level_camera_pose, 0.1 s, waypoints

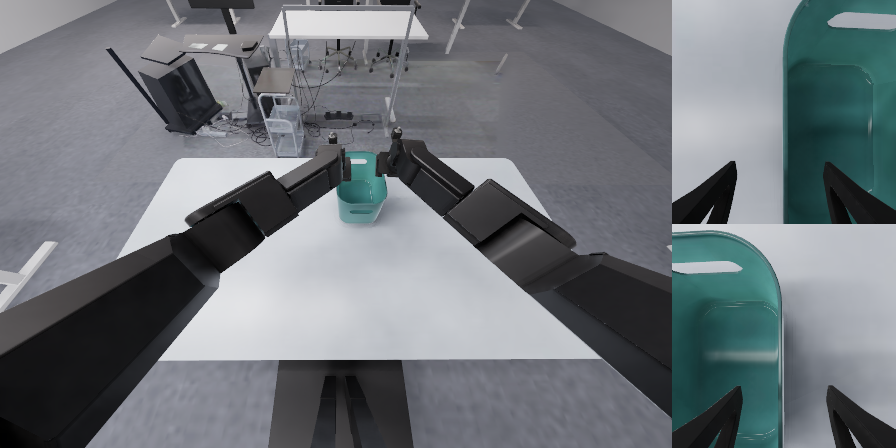R 173 473 478, -7 89 46, 100 8 0, 58. L 1 485 469, 7 90 44, 100 -8 -1, 59. Base. Camera 630, 0 87 50, 100 0 0
R543618370493589546600508500058 L500621367507590544600492499059 B500500500

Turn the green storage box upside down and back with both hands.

R543622369493589545600508500057 L499626367508589544600492498057
